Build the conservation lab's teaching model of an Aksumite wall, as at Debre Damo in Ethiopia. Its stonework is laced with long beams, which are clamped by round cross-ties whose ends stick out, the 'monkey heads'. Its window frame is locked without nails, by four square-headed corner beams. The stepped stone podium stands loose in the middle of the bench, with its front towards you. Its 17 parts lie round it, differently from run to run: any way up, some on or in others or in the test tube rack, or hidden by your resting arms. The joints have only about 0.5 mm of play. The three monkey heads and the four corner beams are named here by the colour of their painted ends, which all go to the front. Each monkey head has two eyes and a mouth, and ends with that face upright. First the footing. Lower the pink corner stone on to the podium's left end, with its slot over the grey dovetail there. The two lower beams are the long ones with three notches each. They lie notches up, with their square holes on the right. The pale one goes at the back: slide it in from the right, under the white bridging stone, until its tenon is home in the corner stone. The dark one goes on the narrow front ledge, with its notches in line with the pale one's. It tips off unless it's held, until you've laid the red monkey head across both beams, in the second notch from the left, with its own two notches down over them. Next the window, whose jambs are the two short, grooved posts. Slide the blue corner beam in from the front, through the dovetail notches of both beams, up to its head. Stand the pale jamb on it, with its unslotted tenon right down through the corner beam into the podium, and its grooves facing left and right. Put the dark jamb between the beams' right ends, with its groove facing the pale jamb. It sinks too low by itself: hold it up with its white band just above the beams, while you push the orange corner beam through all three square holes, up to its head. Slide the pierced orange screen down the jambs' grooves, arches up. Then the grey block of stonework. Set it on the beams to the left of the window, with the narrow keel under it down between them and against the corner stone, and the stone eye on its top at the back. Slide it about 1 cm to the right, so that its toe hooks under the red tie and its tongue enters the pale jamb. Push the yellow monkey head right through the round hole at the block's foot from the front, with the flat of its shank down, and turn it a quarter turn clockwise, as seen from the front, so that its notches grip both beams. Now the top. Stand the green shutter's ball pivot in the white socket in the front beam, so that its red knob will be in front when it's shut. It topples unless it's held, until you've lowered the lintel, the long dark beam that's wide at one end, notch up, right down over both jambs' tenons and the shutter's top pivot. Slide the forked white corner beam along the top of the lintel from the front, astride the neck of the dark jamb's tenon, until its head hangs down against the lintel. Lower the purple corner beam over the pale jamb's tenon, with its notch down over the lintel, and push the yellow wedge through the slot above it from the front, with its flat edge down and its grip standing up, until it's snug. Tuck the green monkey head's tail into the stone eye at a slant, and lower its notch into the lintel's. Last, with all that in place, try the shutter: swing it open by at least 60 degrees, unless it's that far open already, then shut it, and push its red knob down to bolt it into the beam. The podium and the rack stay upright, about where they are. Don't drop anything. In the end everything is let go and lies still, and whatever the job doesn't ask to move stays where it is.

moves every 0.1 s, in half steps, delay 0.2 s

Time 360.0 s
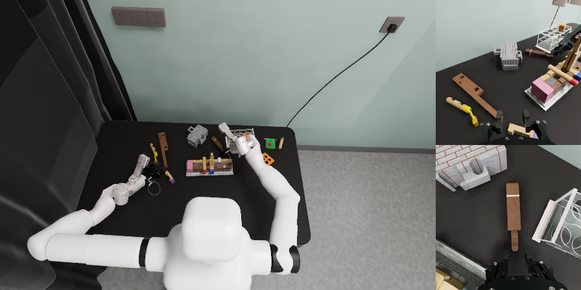C557 R521815445471586541582500557026e580748349 L437790405547543577585500448034e372721295

hold
hold
hold
hold
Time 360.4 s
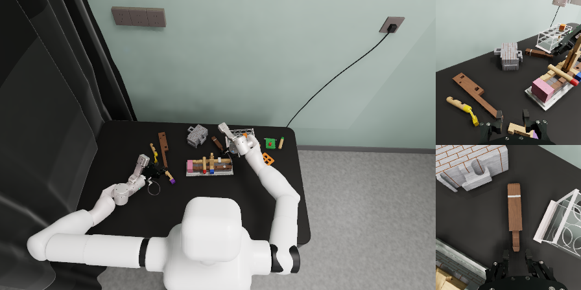C557 R520815445471586541582500557026e579748350 L437790405547543577585500448034e372721295

hold
R497512505
R495522509
R492522506
R492516506
R492514506
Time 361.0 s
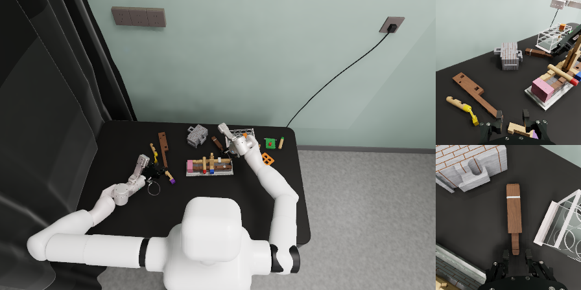C557 R520819446471586542582500557026e577748350 L437791405547543577585500448034e372721295

R494514505
R497510502
R497508502
R494510505
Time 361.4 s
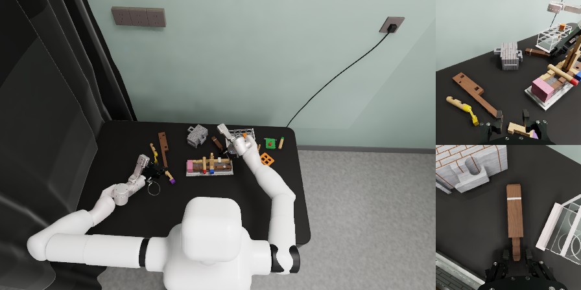C557 R519821447471586541582500557026e574748351 L437791405547543577585500448034e372721294

R494512505
R494508502499500498474
R497502500499500498474
R497500500500500500485
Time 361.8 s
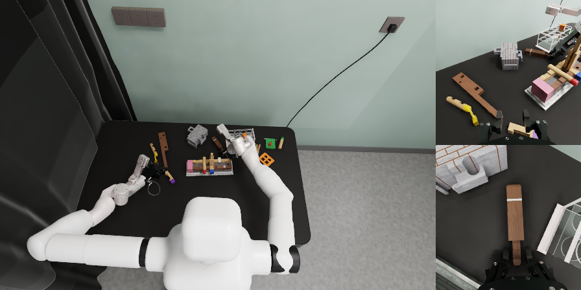C557 R518823448471586541582500557015e573748351 L437791405547543577585500448034e372721294

R499500498500500500489
R499500498500498500489
R499500498500498500489
hold
